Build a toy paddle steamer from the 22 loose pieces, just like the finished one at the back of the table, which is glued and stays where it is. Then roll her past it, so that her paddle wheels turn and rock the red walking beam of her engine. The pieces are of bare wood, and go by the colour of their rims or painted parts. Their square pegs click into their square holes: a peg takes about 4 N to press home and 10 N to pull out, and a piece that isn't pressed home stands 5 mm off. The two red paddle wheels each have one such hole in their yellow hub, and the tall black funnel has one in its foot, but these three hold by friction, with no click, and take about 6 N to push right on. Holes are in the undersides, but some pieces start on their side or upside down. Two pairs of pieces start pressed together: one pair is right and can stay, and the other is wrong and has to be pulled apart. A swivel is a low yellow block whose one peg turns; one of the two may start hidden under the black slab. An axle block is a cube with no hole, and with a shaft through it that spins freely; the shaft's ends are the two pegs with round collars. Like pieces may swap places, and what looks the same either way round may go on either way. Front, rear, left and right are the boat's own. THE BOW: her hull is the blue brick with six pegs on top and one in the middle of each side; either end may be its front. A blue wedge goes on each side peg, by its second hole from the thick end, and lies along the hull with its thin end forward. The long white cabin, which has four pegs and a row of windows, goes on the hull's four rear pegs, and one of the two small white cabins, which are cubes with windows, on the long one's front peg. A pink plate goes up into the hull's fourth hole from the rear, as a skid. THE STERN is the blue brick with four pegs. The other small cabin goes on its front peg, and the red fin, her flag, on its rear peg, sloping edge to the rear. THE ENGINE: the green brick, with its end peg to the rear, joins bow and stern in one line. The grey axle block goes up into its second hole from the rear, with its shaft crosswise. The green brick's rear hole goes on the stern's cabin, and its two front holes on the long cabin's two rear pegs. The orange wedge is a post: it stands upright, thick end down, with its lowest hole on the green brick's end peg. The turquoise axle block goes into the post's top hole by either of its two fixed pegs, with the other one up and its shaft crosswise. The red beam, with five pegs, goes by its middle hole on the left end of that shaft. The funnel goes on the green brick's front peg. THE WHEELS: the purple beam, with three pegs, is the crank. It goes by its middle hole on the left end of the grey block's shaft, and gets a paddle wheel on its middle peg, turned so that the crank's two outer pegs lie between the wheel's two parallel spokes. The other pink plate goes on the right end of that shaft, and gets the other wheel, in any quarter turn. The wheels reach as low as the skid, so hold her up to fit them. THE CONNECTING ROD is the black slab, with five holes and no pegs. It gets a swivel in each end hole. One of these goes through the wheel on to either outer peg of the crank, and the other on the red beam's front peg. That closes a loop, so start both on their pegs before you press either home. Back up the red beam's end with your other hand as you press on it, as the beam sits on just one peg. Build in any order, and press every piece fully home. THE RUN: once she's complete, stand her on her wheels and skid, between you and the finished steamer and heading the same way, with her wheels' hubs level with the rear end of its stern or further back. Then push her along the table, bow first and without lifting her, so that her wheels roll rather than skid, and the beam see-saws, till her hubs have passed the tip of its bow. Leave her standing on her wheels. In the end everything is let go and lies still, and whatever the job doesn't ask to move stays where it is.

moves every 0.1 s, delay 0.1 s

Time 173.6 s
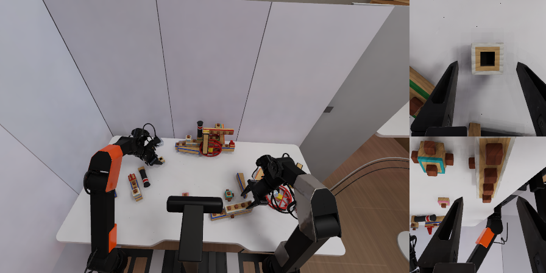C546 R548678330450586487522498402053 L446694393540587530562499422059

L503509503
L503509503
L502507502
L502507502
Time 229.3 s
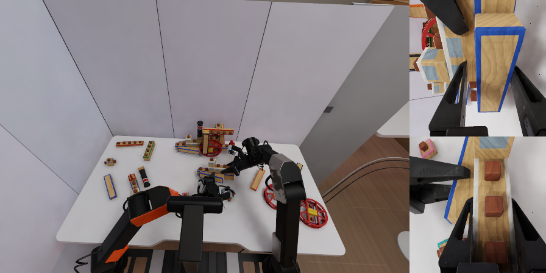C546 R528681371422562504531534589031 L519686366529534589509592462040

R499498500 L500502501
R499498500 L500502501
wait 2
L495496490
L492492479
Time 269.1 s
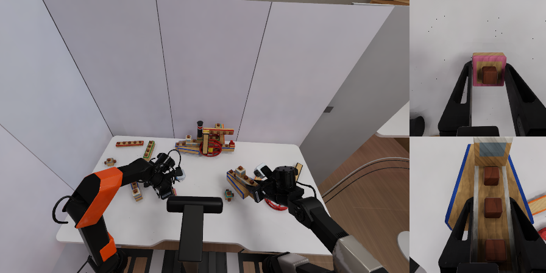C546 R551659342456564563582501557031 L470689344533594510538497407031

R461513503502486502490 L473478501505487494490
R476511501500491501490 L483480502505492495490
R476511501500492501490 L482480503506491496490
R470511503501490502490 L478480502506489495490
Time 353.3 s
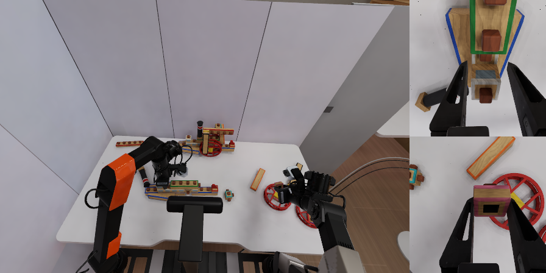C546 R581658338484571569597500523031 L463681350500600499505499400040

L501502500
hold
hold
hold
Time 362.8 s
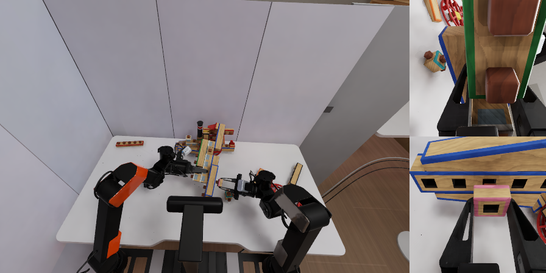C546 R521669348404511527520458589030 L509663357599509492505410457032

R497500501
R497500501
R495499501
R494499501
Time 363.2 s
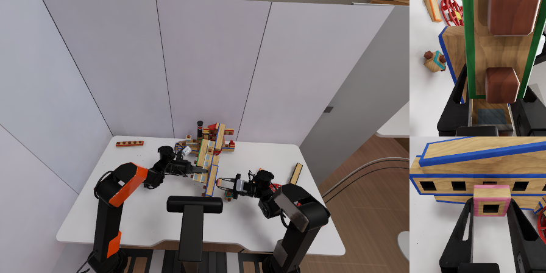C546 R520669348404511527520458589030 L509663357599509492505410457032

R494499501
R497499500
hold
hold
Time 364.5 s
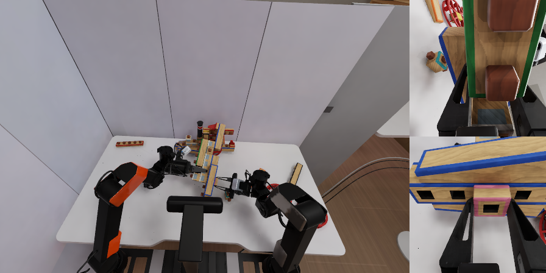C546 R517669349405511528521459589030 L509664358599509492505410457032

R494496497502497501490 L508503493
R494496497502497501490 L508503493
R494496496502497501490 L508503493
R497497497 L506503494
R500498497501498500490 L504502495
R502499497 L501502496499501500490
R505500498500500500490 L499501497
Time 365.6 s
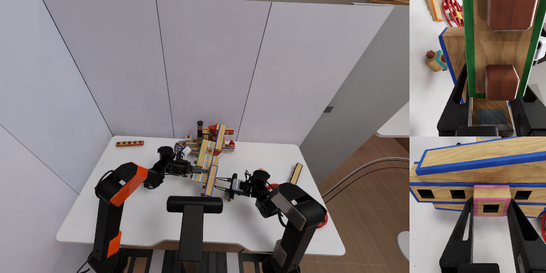C546 R517669348404511527520459589030 L509664357599509492504410457032

R502499499
R502499500
R502499500
R502499501
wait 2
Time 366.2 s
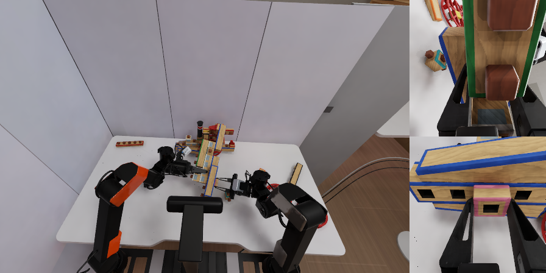C546 R517669348404511527520459589030 L509664357599508491504410457032

hold
hold
R500501500
hold
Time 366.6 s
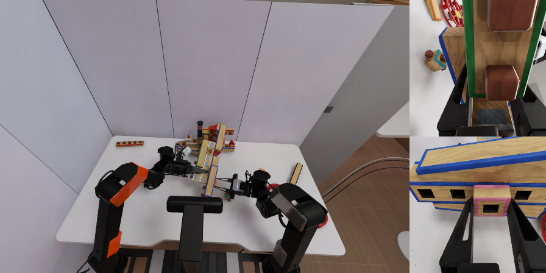C546 R517669348404511526520459589030 L509664357599508491504410457032

R499501500500500500514
R499501501500500500509
R499501501500500500507
R498501499 L501499502
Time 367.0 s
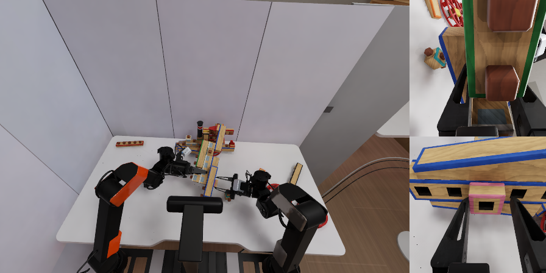C546 R518669348404511527520459589039 L509664356599509490504409458032

R498502499 L501499502
R498501499 L501499501
R498501499 L501499501
hold
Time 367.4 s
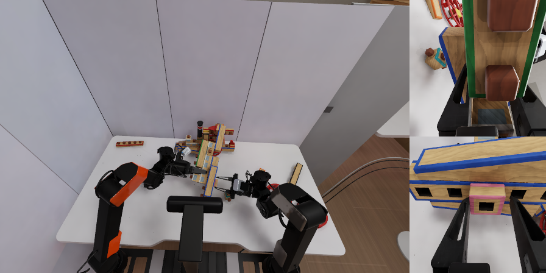C546 R518669348404511527520458589039 L509664357599509491504409458032

R510500496
R521499494
R533496494496506499500
R537492494493511498500
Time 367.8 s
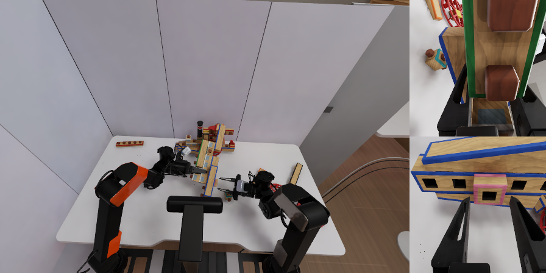C546 R524670347405513529522461590039 L509664357599509491504409458032

R524491494496508499500
R519489494497509499500 L492503499504496505490
R521491495493512498500 L484506498508491511490
R526491495491515497500 L478504495508491514490
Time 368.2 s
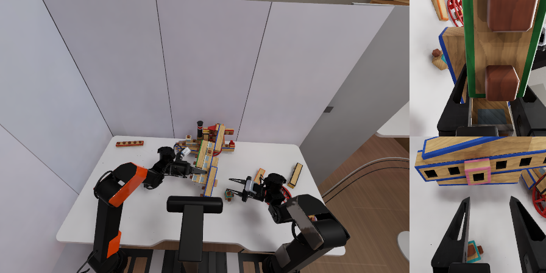C546 R533669346410518539532468589039 L508667357599514495511412454032

R526488494492516497500 L476499493510493514490
R526487494492516498500 L477498493510495514490
R525487494493516498500 L478499493509496515490
R526487495493516497500 L479500494508497516490
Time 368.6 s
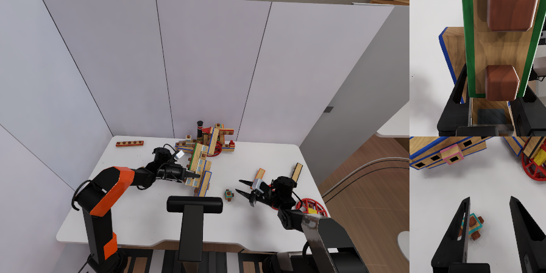C546 R543667345421529554550480584039 L499671356593536508534423446032

R525488495492515497500 L480499495509499515490
R525488495492516498500 L481499495508501515490
R525489495492516498500 L481500495507502516490
R526490494492515498500 L482501495506503517490
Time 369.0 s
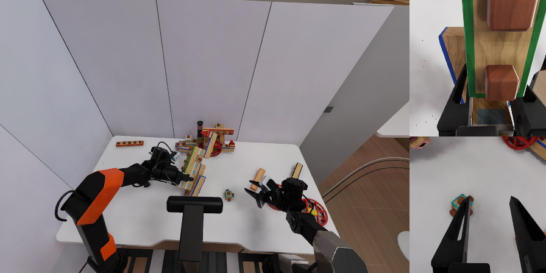C546 R554665343438542566569489572039 L490674354580558514552444436032

R526490495492516498500 L483502495506504516490
R526491495491516497500 L485502495505505516490
R525491495491515497500 L485504494504506516490
R525491495491516498500 L486504494503508516490
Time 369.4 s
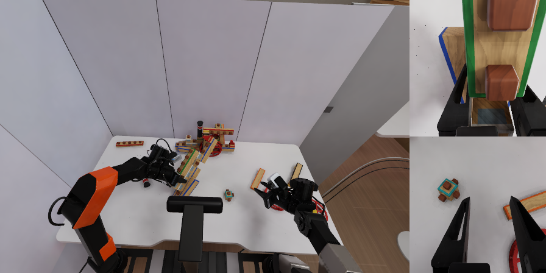C546 R563663342453552571581494558039 L483676353567573516559461429032

R526492495490516498500 L487506494502508516490
R526492495490516498500 L487507494502509517490
R526493496490516498500 L487508493501510517490
R525494496490515498500 L488508493500510516490
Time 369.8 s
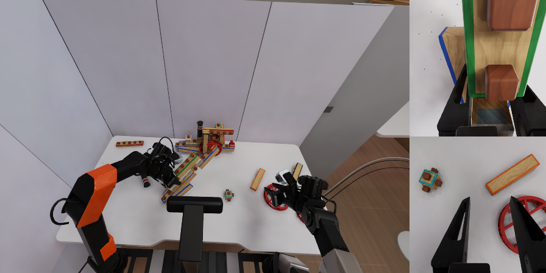C546 R575659339473564572593498536039 L476678351547587513556482419032

R526495496489516498500 L488508494499510516490
R516497498493510499500 L487508494498511516490
R505500500497503500500 L487509494498512516490
L487510494497512515490
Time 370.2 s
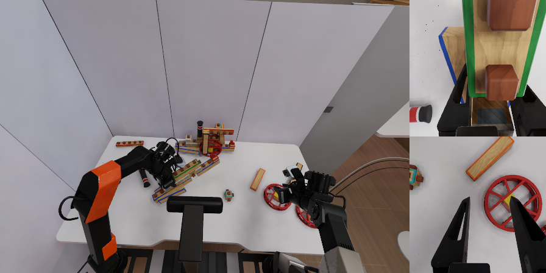C546 R581658339484570569597498524039 L470679350529595510545495411032

R500502499 L488510493496512515490
L488511493496512515490
L488513493496512515490
L491516493495508511490
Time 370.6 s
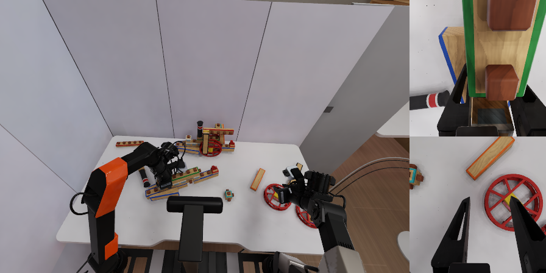C546 R581658339484571569597499524039 L465682350511599505529502404032

L494516493495504507490
L496514494496503505490
L496512494497503504490
L497510495498502503490
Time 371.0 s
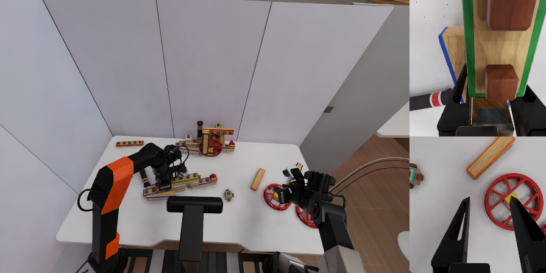C546 R581658338484571569597499523039 L464686349505600503524501403032

L497510495498500502490
L498510495
L498510495497500502490
L498507495497500502490
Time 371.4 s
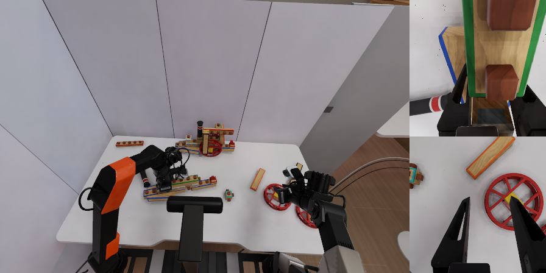C546 R581658338484571569597499523039 L464689349505600503523502403032

L498505495
L498505495
L498505495
L498505495
L498505495
L498505495
L498504495
L499503496
L499503497
L499503497
L499503497
L499503497
L499503497
L499503497
L499503497
L499503497
L499503497
L499503497
L499503497
L499504497499500501490
L499504497499500501514
L499504498499500501507
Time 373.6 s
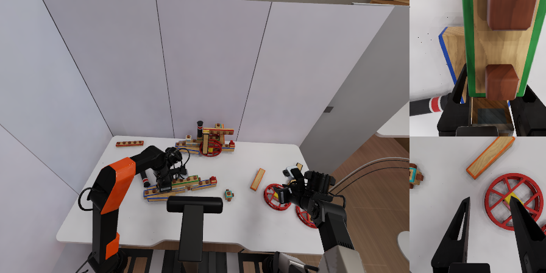C546 R581658338484571569597499523039 L464689349505600504523502403032

L498504498499500501506
hold
hold
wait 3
L499489500
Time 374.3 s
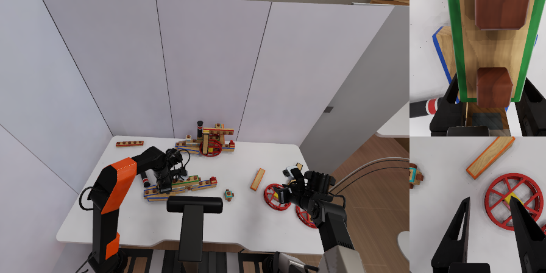C546 R581658338484571569597499523039 L464690348504600502523501403040

L499480500
L500471501501499494500
L502465503502498488500
L501467504503497484520
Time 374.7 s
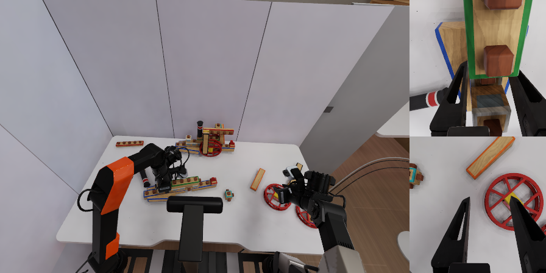C546 R581658338484571569597499523039 L464684347507600500523498403039

L500472505505497483520
L500477505506498483512
L500479505507498483500
L502484506507498484500
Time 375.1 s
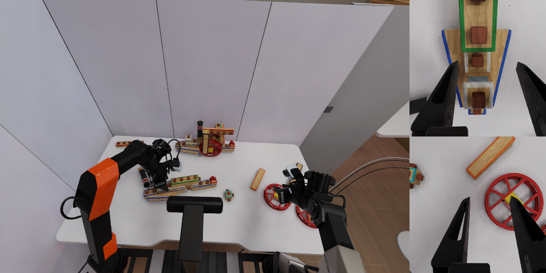C546 R581658338484571569597499523039 L465676347529596502525495403059

L503489506507499486500
L501493504505499492500
L499495503503499497500
L500496503
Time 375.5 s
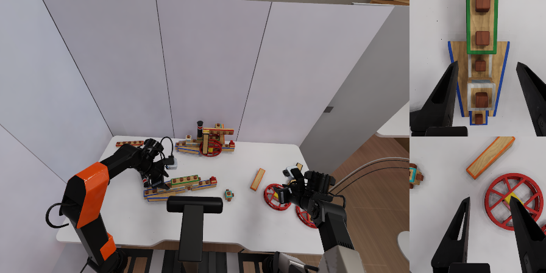C546 R581658338484571569597499523039 L466673348542591507525496403059

L500497503
L500497503
L500496503
L500497503
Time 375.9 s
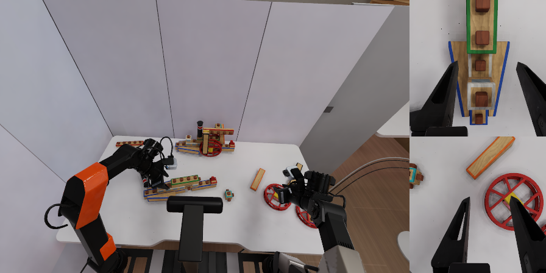C546 R581658338484571569597499523039 L466673348542590508525497403059

L500498502
hold
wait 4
L505507503
L510512505
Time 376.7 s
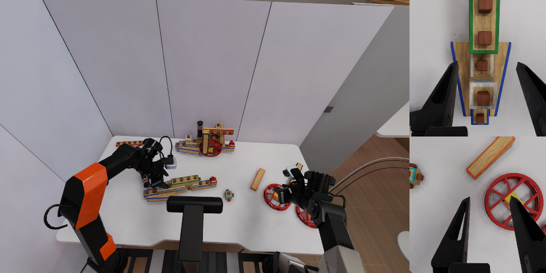C546 R581658338484571569597499523039 L467672350543590510525499403059

L510514504
L509516501
L507515500
L505513498
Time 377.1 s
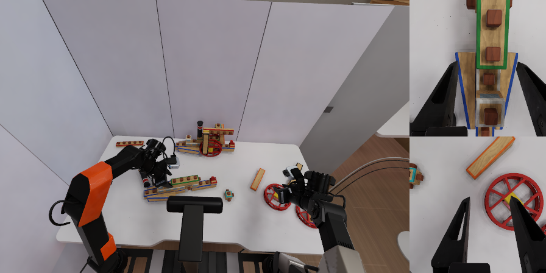C546 R581658338484571569597499523039 L470676351544589511526499403059

L504511498
L504510498
L504509498
L504508498
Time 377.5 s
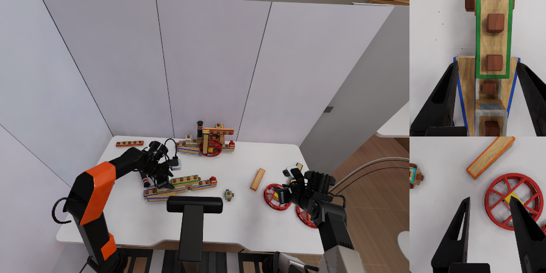C546 R581658338484571569597499523039 L471679351544589510526499403059

L503508499
L502507499499501500460
L501505498499501501460
L501503498499500501460
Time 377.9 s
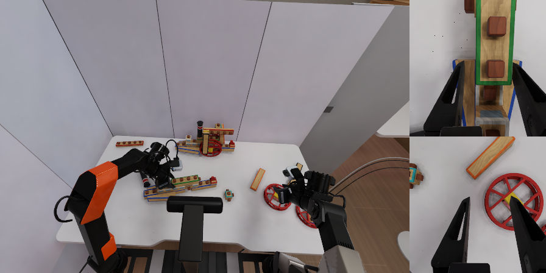C546 R581658338484571569597499523039 L472680352544589510525498403031

L501503498499500501469
L500503498499500501469
L500503498499500501469
L501502498
L501502499
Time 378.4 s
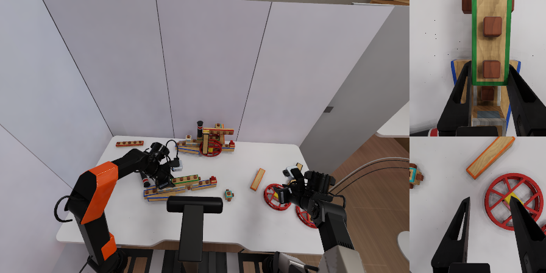C546 R581658338484571569597499523039 L472681352544589510525498403032

L500502499
hold
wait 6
R506508501496494496513
R512516503492489493513
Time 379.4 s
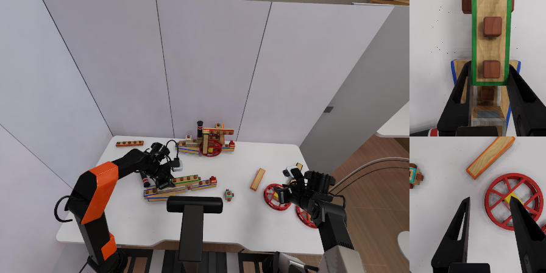C546 R582659338484572568597498525041 L472681351544589510525498403032

R517523505489487493508
R518525506488486494500
R519526505489486496500
R519527506489485497500
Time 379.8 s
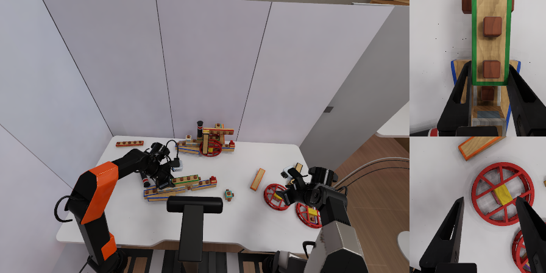C546 R587666339481581556589491545051 L472681352544589510525498403032

R520528505489484499500
R519528506490483501500
R519527506492485502500
R516525505494487503500
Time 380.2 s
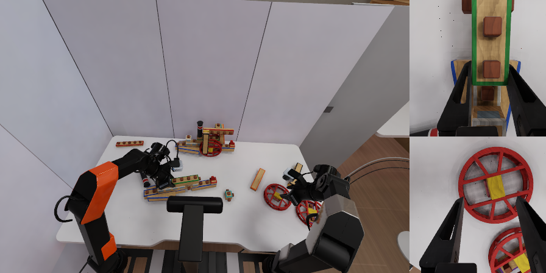C546 R595676341471587539573494568051 L472681352544589510525498403032

R513521504495489504500
R507513503496495503500
R505512503498497502500
R503511503499496502500
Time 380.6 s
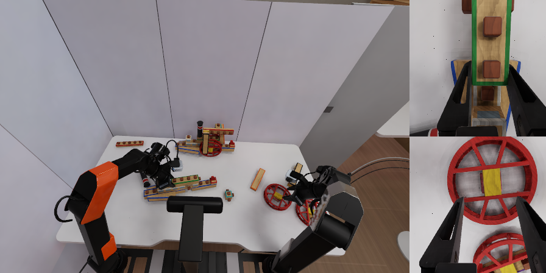C546 R599681342465588532566499575051 L472681352544589510525498403032

R503510503499496502500
R503510503499496501500
R503509503500497501500
R502508503500497501500
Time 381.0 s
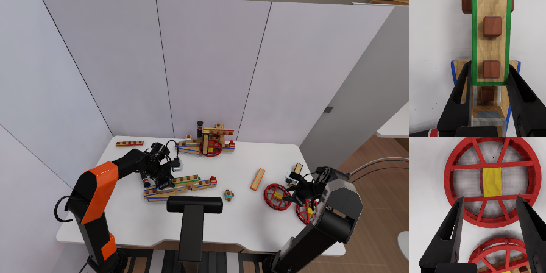C546 R599684342462588529562500579051 L472681352544589510525498403032

R502508503500497501500
R502507502500497501500
R502505502
R501502501
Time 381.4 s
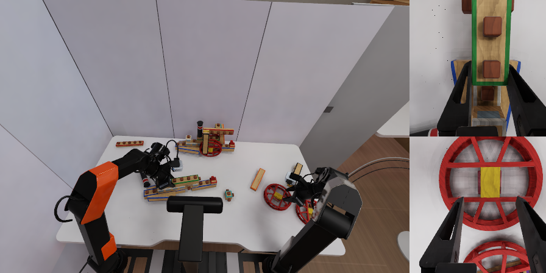C546 R600687343460587528559501581051 L472681352544589510525498403032

hold
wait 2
R497508504
R494515507
R491517506499499501500
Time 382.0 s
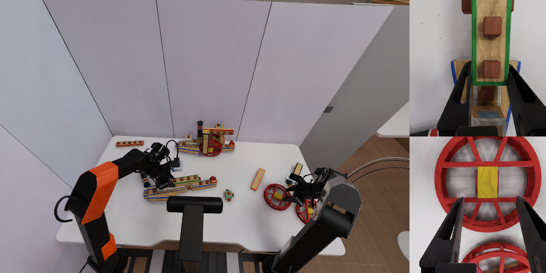C546 R600689344461587529559500581051 L472681352544589510525498403032

R492514504
R494512503
R495510502
R495508502
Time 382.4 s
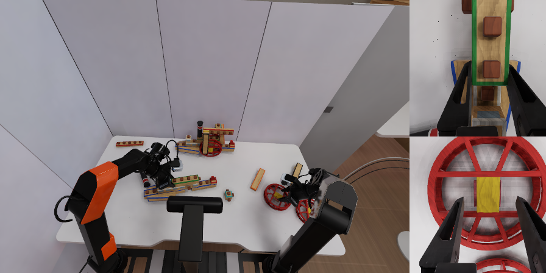C546 R598694346460587528558501581051 L472681352544589510525498403032

R495507502
R496506502
R497506501
R497506502
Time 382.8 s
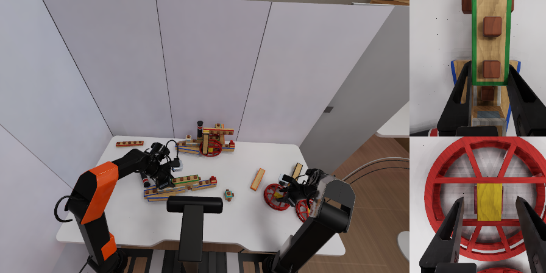C546 R597696346460587528558501581051 L472681352544589510525498403032

R497505501500500500460
R498502500500500500460
R499501500499500500462
R500500500499500500478
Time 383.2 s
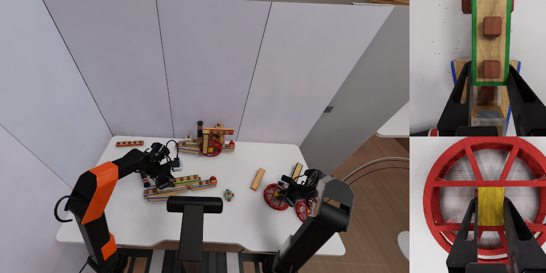C546 R596697347459587528558501581023 L472681352544589510525498403032

R499501500499500500477
R499501500500500500477
hold
hold
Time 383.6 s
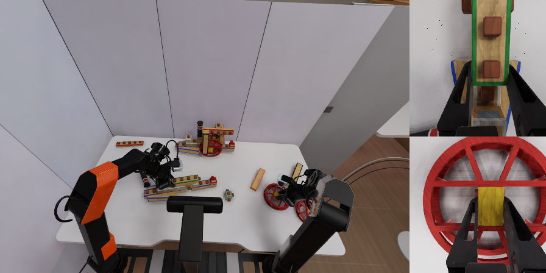C546 R596697347459587528558501581023 L472681352544589510525498403032

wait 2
R498489500 L501489500500502500490
R496477501499500501490 L501477500501504500490
R484474503499502506490 L502475500502509499490
R473476506499503509490 L505475503506514496490
R469482504499502509490 L505479504506513495490
